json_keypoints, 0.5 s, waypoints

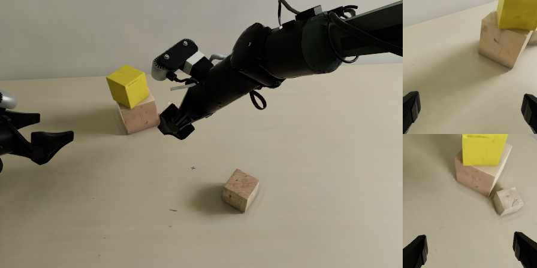R 390 24 132, 37 54 -76, 83 -56 0, 89. L 400 296 90, 75 -45 -49, -52 -86 0, 99. Camera 12 -21 482, 68 1 -73, -1 -100 -2
{"right": {"points": [346.3, -41.0, 223.3, 345.1, 54.5, 132.4, 435.5, -7.2, 132.2]}, "left": {"points": [310.1, 349.6, 149.0, 368.8, 244.7, 90.0, 430.6, 346.5, 90.6]}}

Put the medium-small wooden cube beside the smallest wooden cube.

{"right": {"points": [248.7, -133.9, 195.1, 225.3, -70.1, 81.9, 316.0, -132.4, 81.5]}, "left": {"points": [310.1, 349.5, 149.1, 368.7, 244.4, 89.9, 430.7, 346.7, 90.7]}}
